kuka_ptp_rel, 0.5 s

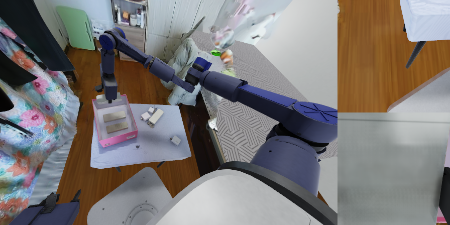R joints -2 80 38 -63 57 99 -37, 644 -146 224, 2 14 -99, 98 -22 -1, 53. L joints 73 77 -32 -125 16 75 -27, 346 160 117, 54 -34 -77, -53 -85 1, 82. Base. Head -40 62. Camera 205 -47 746, 31 -51 -80, -59 -76 25

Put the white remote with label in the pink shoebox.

R: PTP_REL {A1 -1.25, A2 0.00, A3 -0.37, A4 0.72, A5 -0.84, A6 -1.80, A7 -0.16}
R: GRIP(42.0)
